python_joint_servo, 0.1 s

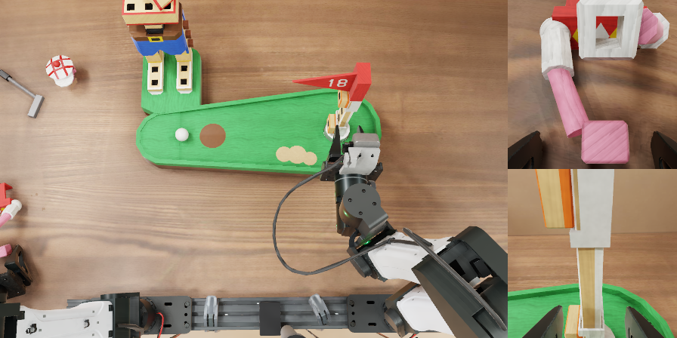R joints 33 88 10 70 35 4, 329 -151 142, 99 -4 -11, -4 -100 0, 40. L joints 94 106 37 -6 56 71, 117 544 14, 81 22 -54, 27 -96 1, 71. Camera 32 22 907, 28 1 -96, -1 -100 -1
right.servo_j([0.577, 1.531, 0.174, 1.222, 0.616, 0.074])
right.gripper.move(0.040)
left.servo_j([1.643, 1.853, 0.650, -0.096, 0.969, 1.244])
left.gripper.move(0.071)

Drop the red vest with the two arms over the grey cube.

left.servo_j([1.643, 1.853, 0.650, -0.096, 0.969, 1.245])
left.gripper.move(0.030)
